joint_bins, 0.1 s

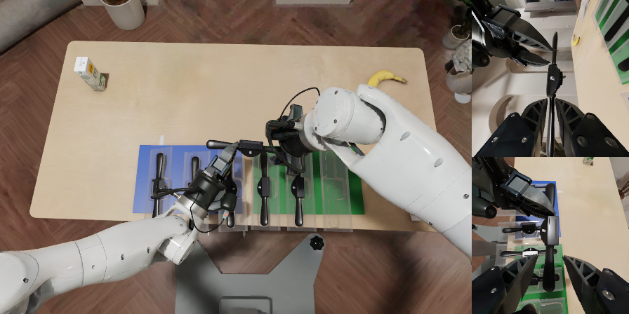R joints 10 -62 -21 -72 50 30 54, 522 -35 197, 9 40 -91, 100 -2 9, 42. L joints 16 -44 33 -101 0 28 48, 523 64 184, 87 -49 3, 3 0 -100, 12. Camera 293 32 854, 29 3 -96, 7 -100 -1

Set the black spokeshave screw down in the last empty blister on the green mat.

128 127 128 129 128 128 128 134 128 128 128 128 128 128 128 0
